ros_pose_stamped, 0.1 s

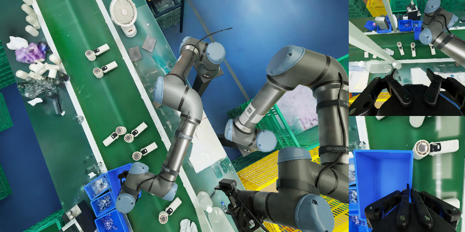R 744 168 87, 6 -11 -99, -99 10 -7, 4. L 374 339 433, 48 1 -88, -3 -100 -2, 88. Camera 434 58 1071, -6 -13 -99, -90 44 0
right_pose: {position: {x: 0.7442, y: 0.1682, z: 0.0869}, orientation: {x: 0.668, y: -0.742, z: 0.061, w: 0.017}}
right_gripper: {position: 0.0041}
left_pose: {position: {x: 0.3737, y: 0.3394, z: 0.4334}, orientation: {x: -0.969, y: 0.016, z: -0.246, w: 0.007}}
left_gripper: {position: 0.0876}

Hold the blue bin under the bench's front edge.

right_pose: {position: {x: 0.7351, y: 0.1637, z: 0.1026}, orientation: {x: 0.668, y: -0.742, z: 0.061, w: 0.016}}
right_gripper: {position: 0.0000}
